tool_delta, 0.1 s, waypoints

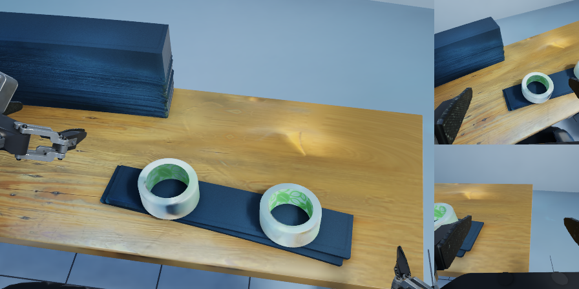R 312 678 383, 6 28 96, 100 2 -7, 100. L -217 513 484, 37 59 72, 89 0 -46, 100. Camera 806, 0 76 65, 100 0 0

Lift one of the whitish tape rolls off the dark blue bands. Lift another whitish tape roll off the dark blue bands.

R499496503500500500496 L497501504
